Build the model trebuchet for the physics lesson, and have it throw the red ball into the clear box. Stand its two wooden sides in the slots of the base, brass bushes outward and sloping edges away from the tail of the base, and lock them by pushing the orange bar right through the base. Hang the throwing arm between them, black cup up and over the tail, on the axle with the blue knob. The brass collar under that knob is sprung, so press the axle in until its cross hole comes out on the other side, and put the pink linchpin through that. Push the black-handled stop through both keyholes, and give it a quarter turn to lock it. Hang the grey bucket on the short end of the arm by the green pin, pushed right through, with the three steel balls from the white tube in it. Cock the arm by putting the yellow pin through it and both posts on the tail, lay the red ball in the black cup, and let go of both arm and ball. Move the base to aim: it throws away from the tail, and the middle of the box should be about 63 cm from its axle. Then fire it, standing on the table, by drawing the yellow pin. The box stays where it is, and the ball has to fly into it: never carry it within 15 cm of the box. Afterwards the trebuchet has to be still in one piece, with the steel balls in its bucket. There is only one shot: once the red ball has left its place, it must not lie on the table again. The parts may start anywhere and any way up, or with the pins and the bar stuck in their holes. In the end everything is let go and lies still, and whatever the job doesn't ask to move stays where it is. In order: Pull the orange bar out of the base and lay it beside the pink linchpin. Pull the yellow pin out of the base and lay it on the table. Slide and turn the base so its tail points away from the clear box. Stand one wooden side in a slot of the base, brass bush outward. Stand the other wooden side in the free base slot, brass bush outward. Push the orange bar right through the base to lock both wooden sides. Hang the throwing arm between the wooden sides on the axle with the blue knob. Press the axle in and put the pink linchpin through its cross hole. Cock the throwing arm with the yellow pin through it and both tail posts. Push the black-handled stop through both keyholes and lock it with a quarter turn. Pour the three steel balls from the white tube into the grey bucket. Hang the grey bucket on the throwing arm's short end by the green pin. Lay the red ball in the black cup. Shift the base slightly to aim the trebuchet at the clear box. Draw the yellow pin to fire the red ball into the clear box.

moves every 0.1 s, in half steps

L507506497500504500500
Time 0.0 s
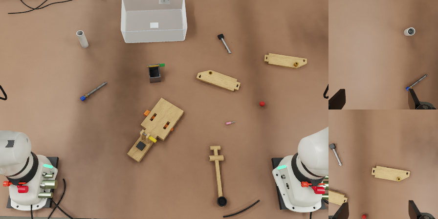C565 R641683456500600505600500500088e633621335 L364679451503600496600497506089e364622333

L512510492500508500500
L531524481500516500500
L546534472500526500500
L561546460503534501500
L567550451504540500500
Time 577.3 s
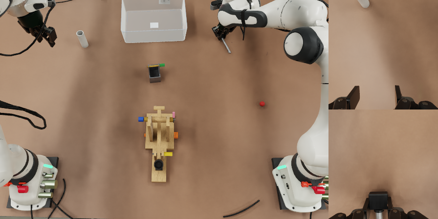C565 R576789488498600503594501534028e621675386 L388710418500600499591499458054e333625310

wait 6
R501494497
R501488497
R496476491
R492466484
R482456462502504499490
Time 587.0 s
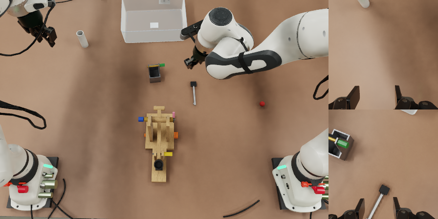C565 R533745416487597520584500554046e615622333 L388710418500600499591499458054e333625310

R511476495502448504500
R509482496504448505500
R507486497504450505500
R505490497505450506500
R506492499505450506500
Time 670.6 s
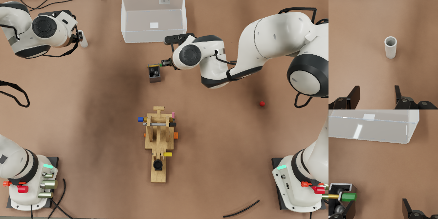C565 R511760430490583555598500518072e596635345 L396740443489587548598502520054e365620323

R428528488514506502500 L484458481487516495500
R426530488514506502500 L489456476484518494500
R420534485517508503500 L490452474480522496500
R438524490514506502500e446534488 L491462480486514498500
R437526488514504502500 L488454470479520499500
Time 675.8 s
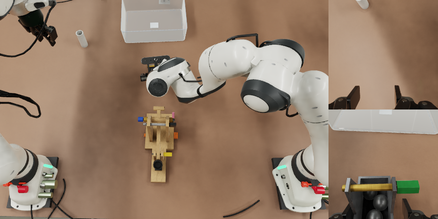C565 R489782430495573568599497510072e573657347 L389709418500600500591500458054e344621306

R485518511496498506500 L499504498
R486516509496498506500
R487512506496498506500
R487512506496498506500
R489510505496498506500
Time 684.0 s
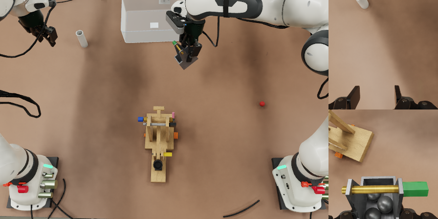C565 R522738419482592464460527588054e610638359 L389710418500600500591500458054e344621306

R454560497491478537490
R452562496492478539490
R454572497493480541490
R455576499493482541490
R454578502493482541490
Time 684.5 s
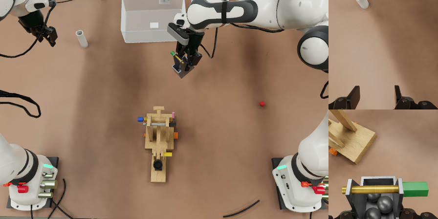C565 R520754417473587459444521580054e611644365 L389710418500600500591500458054e344621306

R457554503494486534490
R456554505496488533490
R452556507496488535490
R450564506496486537490
R454546506496490533490
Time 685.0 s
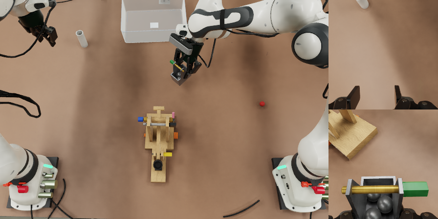C565 R518769417466583455434513574054e612651372 L389710418500600500591500458054e344621306

R457546507495492531490
R456538510497494530490
R455534512496494529490
R455526512497496526490
R456520514496498524490
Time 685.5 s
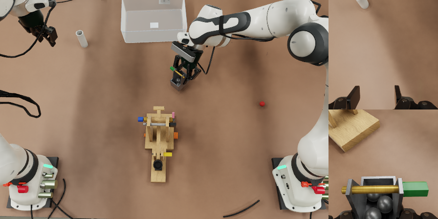C565 R517780416462579453429507570054e613658377 L389710418500600500591500458054e344621306

R456512514497500521490
R457508516496500520490
R458504515496502520490
R458502515496502520490
R460502514495502518490
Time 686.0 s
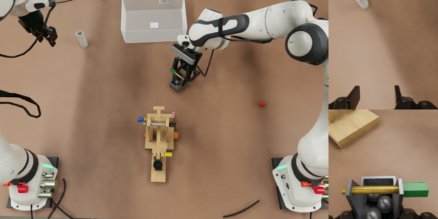C565 R516784416460578452427504569054e613661379 L389710418500600500591500458054e344621306

R462506513496504515490
R464508513495504513490
R463508511495504513490
R463508511495504513490
R463506511495504513490
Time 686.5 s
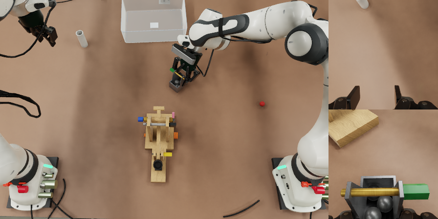C565 R516784417459578452427504568054e613663379 L389710418500600500591500458054e344621306

R465504510495504513490
R465504510495504513490
R465504510495504513490
R469504510496502511490
R479504508497502508490
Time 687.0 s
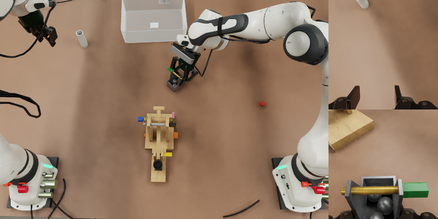C565 R513784417455575452428502569054e613664380 L389710418500600500591500458054e344621306

R489504505
R495504503
R498504501
R500504500
R502504499
R502504499
R502504499
R502504499
R502504499
R502504499
R502504499
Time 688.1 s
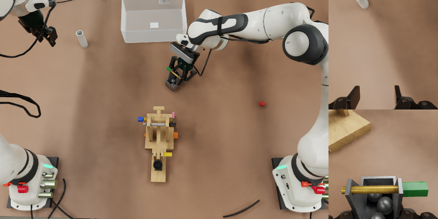C565 R512784418453574451428501570054e613666381 L389710418500600500591500458054e344621306

R502504499502498499514
R502504499502498499514
R502504499502498499514
R502502499501500497509
hold
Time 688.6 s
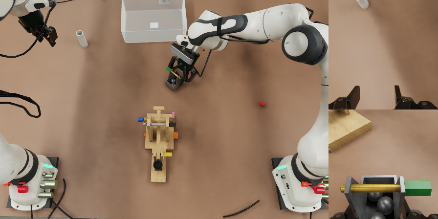C565 R511786418453574451428500569068e613667381 L389710418500600500591500458054e344621306

R503494501
R503494501
R504494498
R505496497
R506496499
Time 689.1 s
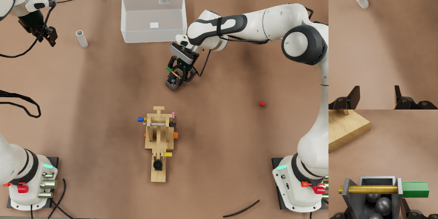C565 R511785418453574451428500569068e612667381 L389710418500600500591500458054e344621306

R508496498
R508498498
R507500497
R509502496
R509504496
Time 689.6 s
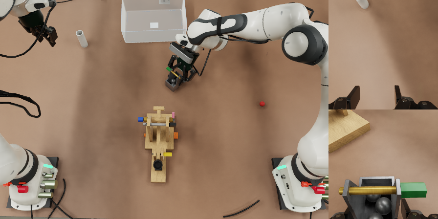C565 R511784418454574452428501570068e612666381 L389710418500600500591500458054e344621306

R507504497
R504502498
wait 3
R498498501497500504500 L504500503501504502500
R500498500496500506500 L507502506501506502500
R500496500490500511500 L518506514500516504500
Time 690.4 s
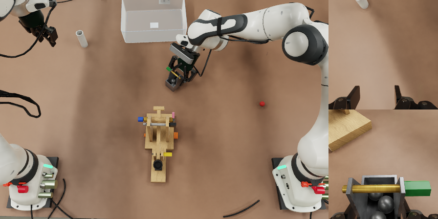C565 R512785418454575452428501570068e613666381 L389710418500600500590500457054e345621306

R498496501483500517500 L524510522502524508500
R497494499474500525500 L538516533502536510500
R491490500466500536500 L549520543501544513500
R485490505462502542500 L559528550500550513500
R483490506460502546500 L563536554498554514500
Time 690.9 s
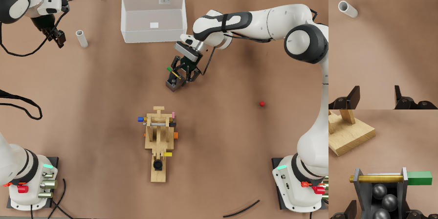C565 R514785417448564443428504570068e616671384 L396714421494600501578505438054e350620312

R482490509463502544500 L565544553497556512500
R480490509469502541500 L565550553494556511500
R477490508474502534500 L569556547493554508500
R477488508481502529500 L571560544489554505500
R478484510485502525500 L556544534492538502500
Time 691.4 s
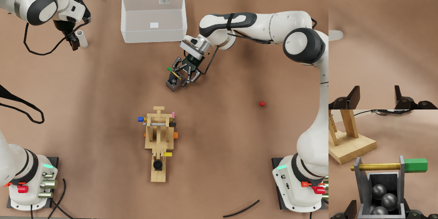C565 R514786417441548436428504570068e620682388 L407725427487599501553508416054e363620323

R480482509490502520500 L557546531491538500500
R483480510491502519500 L559550527489540496500
R485480511493502519500 L551540524489534496500
R487482510492502517500 L557546522489536494500
R491488509495502513500 L566552522489540494500
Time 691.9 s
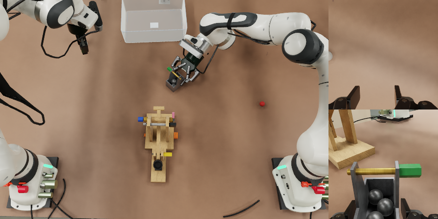C565 R512784418438543435428502570068e621685388 L416734430487599498533502406054e374622330

R494494507496502511500 L558540519490534494500
R497498504498500505500 L565538516489536492500
L575534513487542491500
L586524508485546487500
L591518506483550483500
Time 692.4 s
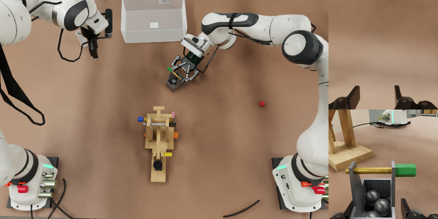C565 R512783419436539434429500570068e622688389 L427742430491599494508495400054e383625336

L591508501483550482500
L590502498482550480500
L590496493482548475500
L592494490481548474500
L594494484482546471500
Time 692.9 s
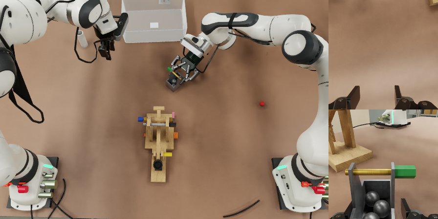C565 R511783418436539434429500570068e621688389 L443743428501599487477487403054e390628340

L596494484483546468500
L600494482486544465500
R504502498 L601494484485542463500
R504502500 L601496485488540459500
R504502500 L602498487489538457500
